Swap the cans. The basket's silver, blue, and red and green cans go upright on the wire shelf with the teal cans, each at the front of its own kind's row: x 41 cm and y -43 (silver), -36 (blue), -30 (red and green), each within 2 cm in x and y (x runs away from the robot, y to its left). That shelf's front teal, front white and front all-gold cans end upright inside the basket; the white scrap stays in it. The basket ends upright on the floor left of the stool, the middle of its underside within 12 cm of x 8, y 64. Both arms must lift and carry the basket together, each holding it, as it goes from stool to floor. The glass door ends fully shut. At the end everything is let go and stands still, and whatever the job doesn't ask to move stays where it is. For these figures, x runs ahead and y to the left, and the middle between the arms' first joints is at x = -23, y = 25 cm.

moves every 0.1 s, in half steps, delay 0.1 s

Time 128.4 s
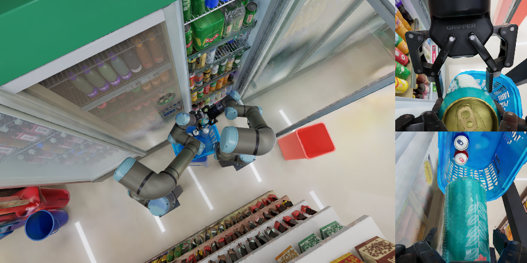C578 R509845349435568467548502412077 L504839346534592520540505409066

R566420549499518510500
R550418567498524514500
R535418579498524512500
R523418590498524514500
R519420590498526514500
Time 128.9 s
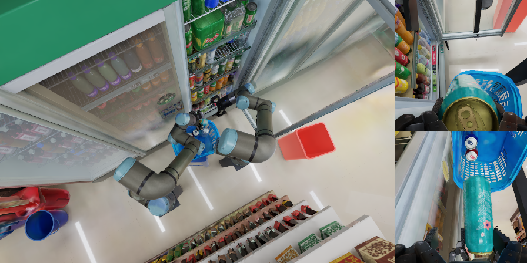C578 R521827363425562476534504406077 L504839346534592520540505409066

R516420592498524514500
R514422591496524513500
R514422593498524514500
R511424594498526514500
R511424594498526514500
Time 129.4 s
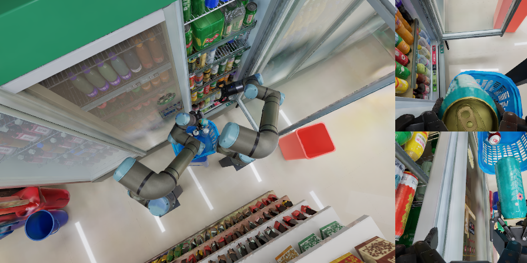C578 R524809384416553490515505401077 L504839346534592520540505409066

R511424594496524513500
R513422595496524513500
R513422595498524514500
R513422595498524514500
R511424594498524514500
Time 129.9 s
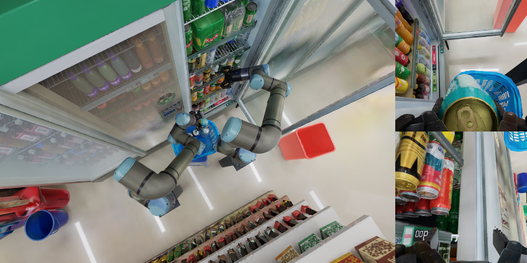C578 R527791406410543506495504400077 L504839346534592520540505409066

R510430585496522513500
R509438576496520511500
R507454557498514508500
R505466544500512506500
R502484520499506504500
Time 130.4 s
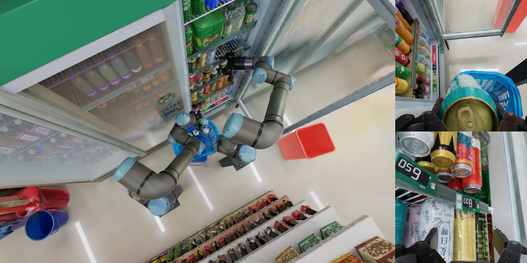C578 R529777423409535520479500402077 L504839346534592520540505409066

R499492508
hold
hold
hold
L490544486496500507490
L459650445484498524490
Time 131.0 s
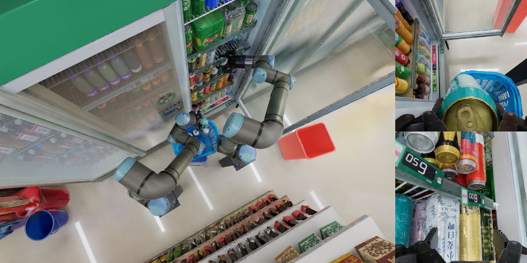C578 R529776425408534521477500403077 L504839346533592520540505409066

L415764382471498543490
L429704401476498534490
L405698378477500539490
L392674372479500539490
L400654381480500536490
